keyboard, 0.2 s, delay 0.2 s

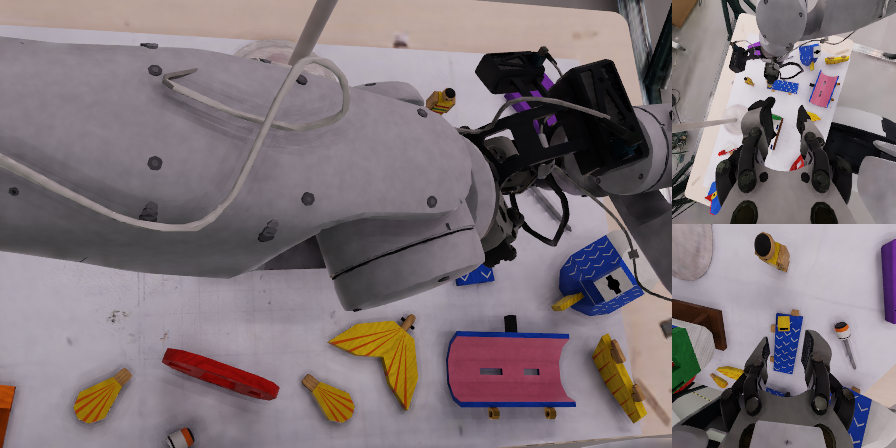R 393 791 316, -24 95 22, 94 17 29, 47. L 282 535 193, 64 71 28, 37 4 -93, 28. Camera 852, 26 92 28, 96 -27 0

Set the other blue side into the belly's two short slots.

R> a2 f7 w1
